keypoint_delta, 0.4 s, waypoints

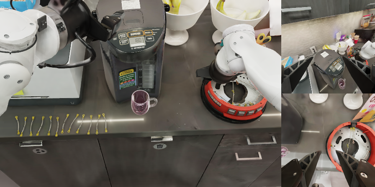R 238 753 568, -3 94 33, 100 -1 10, 41. L -85 379 487, 43 33 84, 85 18 -50, 88. Camera 869, 0 82 57, 100 0 0

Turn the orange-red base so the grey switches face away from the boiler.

R500544515506500503496500500
